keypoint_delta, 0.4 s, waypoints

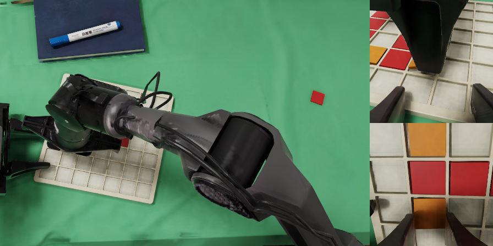R -110 842 228, -13 99 -2, 97 13 -19, 23. L -162 849 220, 94 34 7, 8 -2 -100, 50. Camera 865, 11 94 31, 99 -11 0

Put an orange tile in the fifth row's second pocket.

R498502497518503512504499515 L493515500490524495489525504
